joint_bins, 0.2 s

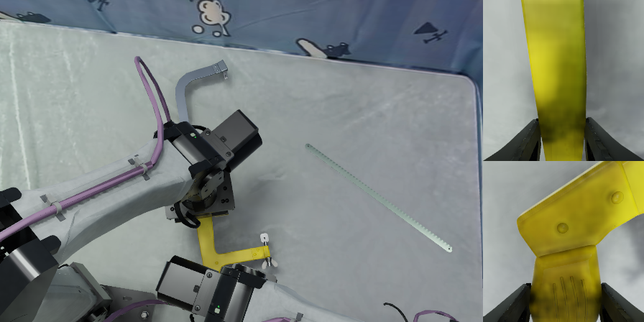R joints 79 87 46 -53 0 -1, 39 -14 56, -2 -5 -100, 99 -16 -1, 46. L joints -38 90 49 -52 1 -56, 183 83 54, -5 1 -100, 31 -95 -3, 29. Camera 53 -5 800, 28 4 -96, 15 -99 0

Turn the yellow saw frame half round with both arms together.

129 141 124 147 127 144 91 128 141 124 145 128 143 45
